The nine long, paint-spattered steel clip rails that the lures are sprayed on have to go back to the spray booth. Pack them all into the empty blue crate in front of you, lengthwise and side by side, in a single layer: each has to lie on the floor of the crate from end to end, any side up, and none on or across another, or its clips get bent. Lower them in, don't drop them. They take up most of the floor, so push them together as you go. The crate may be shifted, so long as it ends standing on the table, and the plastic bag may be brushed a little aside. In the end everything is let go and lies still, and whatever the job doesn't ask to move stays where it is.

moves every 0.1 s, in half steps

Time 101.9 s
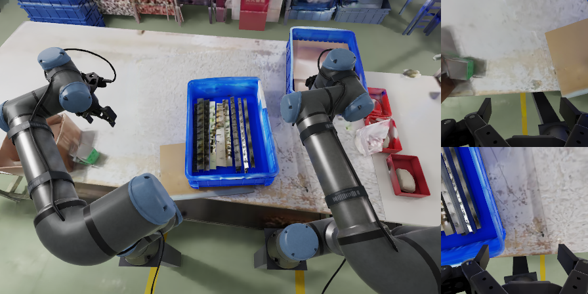C559 R575690380500600500598500480088 L381690386500600500598500480087

hold
hold
hold
hold
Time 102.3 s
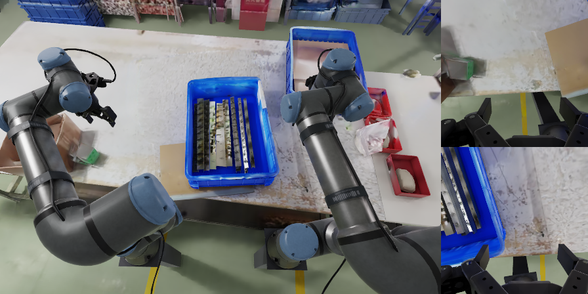C559 R575690380500600500598500480088 L381690386500600500598500480087

done
